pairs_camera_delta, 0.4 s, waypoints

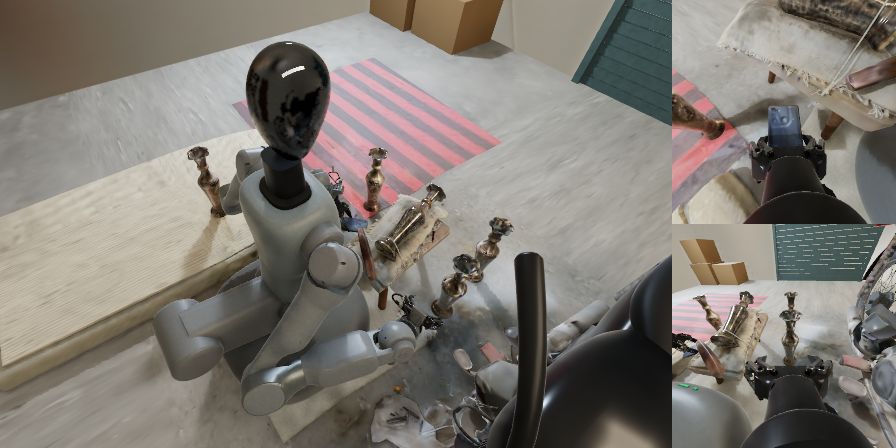R 303 269 1162, 49 -12 86, 77 53 -37, 97. L 65 1 1665, 47 62 62, -20 76 -62, 80. Camera 1479, 0 -63 -78

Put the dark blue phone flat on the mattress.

L: position x=-76 y=-83 z=+84 rotation rx=+0.0 ry=-11.1 rz=-13.0 grip=-42
